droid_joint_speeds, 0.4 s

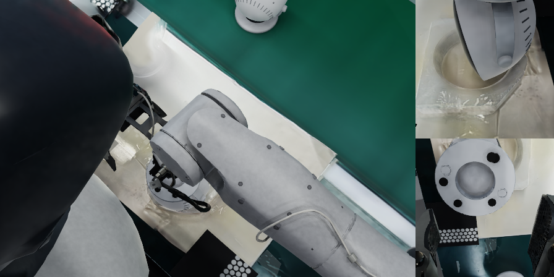R joints 0 -59 6 -125 -7 6 82, 255 3 231, 2 27 -96, 100 -3 1, 73. L joints 84 -39 -55 -99 82 -51 25, 254 93 103, 1 -96 -28, -100 -1 -1, 121. Camera 99 -205 1098, 23 21 -95, 66 -75 0

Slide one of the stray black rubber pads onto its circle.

[0.22, -0.09, -0.23, 0.06, 0.13, 0.01, -0.18, 0.39, -0.16, 0.12, 0.25, 0.00, -0.12, 0.14, 0.02, 0.00]
